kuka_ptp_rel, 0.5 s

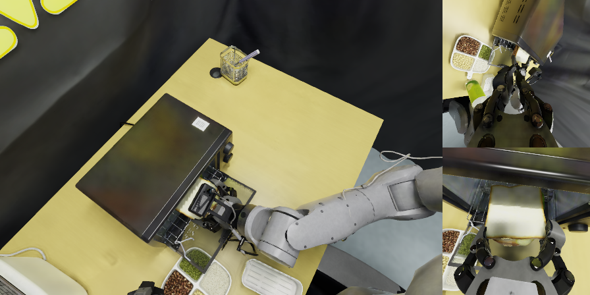R joints -70 -75 38 -103 -86 46 48, 456 -29 114, 84 7 -54, 12 -99 6, 109. L joints 1 -13 -3 -124 -81 42 -5, 413 174 286, 43 -51 -75, 48 -57 66, 0. Camera 327 67 765, 25 -36 -90, -83 -56 0

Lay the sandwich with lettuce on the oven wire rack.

R: PTP_REL {A1 -1.27, A2 -5.44, A3 5.71, A4 5.77, A5 -1.67, A6 -5.27, A7 -3.22}
R: GRIP(99.0)
